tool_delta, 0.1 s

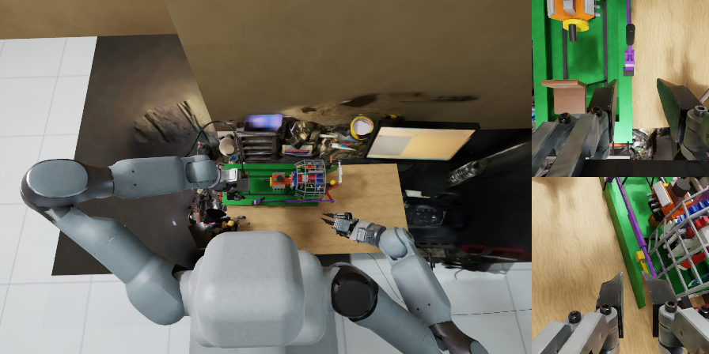R 217 1131 181, -64 66 40, 23 -32 92, 17. L -95 1072 261, 37 93 0, 0 0 -100, 33. Camera 1460, -1 96 29, 100 1 0

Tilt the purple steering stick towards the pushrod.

done
